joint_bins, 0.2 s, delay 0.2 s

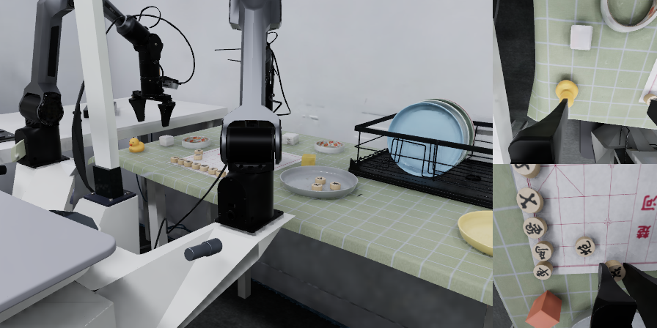R joints 32 124 -82 0 50 -48, 354 -89 36, 0 1 -100, 98 -20 0, 24. L joints -1 104 -65 0 54 -4, 335 279 102, 0 1 -100, -4 -100 -1, 99. Camera -567 -676 372, 79 54 -30, 57 -82 0

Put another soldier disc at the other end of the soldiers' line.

128 130 128 128 128 128 42 132 129 130 128 128 132 254
